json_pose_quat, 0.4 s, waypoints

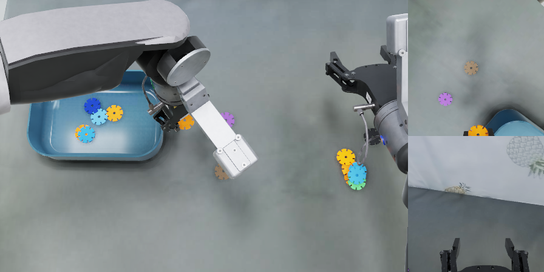R 469 -208 176, 82 14 -56, 16 -99 -1, 70. L 387 62 103, 0 0 -100, -64 77 0, 30. Camera 147 -3 864, 27 4 -96, 4 -100 -3
{"right": {"position": [0.469, -0.208, 0.176], "rotation": [0.043, -0.880, -0.065, -0.469], "gripper": 0.070}, "left": {"position": [0.387, 0.062, 0.103], "rotation": [0.001, -0.341, 0.940, -0.002], "gripper": 0.030}}

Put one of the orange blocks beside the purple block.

{"left": {"position": [0.385, -0.022, 0.048], "rotation": [-0.001, -0.354, 0.935, -0.001], "gripper": 0.025}}
